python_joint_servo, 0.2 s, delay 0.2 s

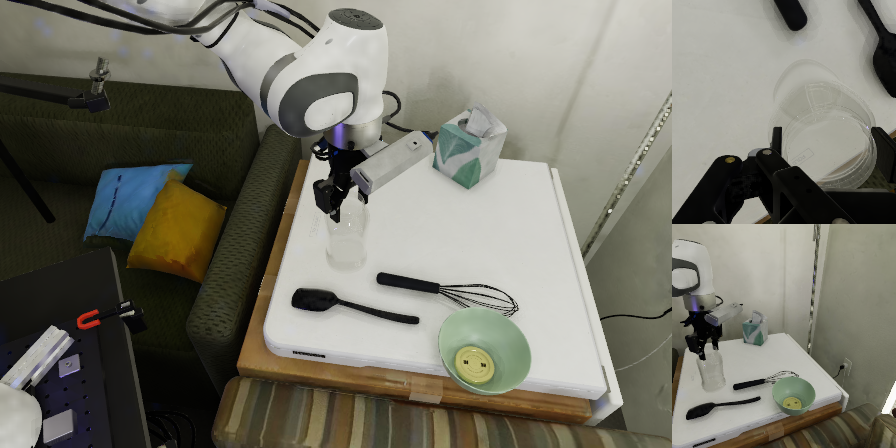R joints 14 29 -2 -113 4 142 -97, 603 129 160, 0 1 -100, -96 -27 0, 66. Camera 343 -363 739, 29 60 -74, 90 -43 0
arm.servo_j([0.245, 0.503, -0.035, -1.967, 0.062, 2.481, -1.690])
arm.gripper.move(0.066)

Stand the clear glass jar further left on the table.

arm.servo_j([0.245, 0.444, -0.042, -1.976, 0.052, 2.427, -1.688])
arm.gripper.move(0.026)
